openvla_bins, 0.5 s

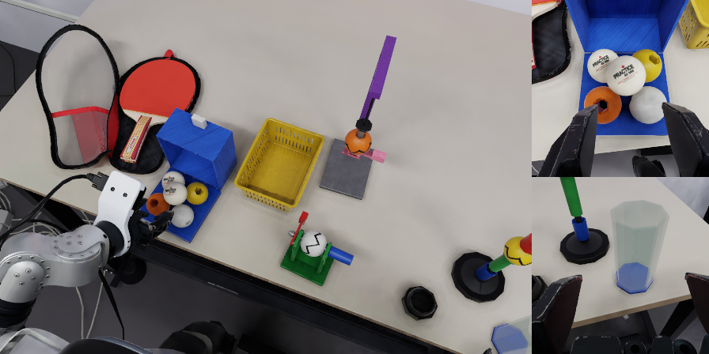R 328 258 549, 53 -52 67, 82 51 -26, 77. L -173 50 663, 35 -31 88, 90 38 -23, 47. Camera 687, 0 -48 -88

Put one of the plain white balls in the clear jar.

142 125 141 127 118 113 211 134 120 141 128 128 129 143
